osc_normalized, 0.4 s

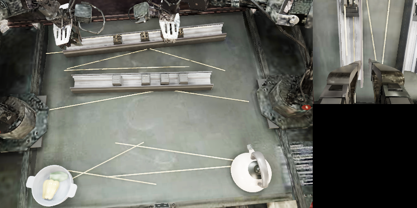R 245 -58 107, 1 16 -99, -100 4 0, 20. L 254 243 101, 1 -28 -96, -100 -3 0, 13. Camera -283 11 831, 36 -2 -93, -8 -100 0

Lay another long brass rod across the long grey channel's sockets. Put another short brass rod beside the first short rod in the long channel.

[-0.631, -0.111, -0.004, 0.094, -0.008, -0.077, 0.21, -0.694, -0.110, -0.016, -0.004, 0.009, -0.104, 0.20]
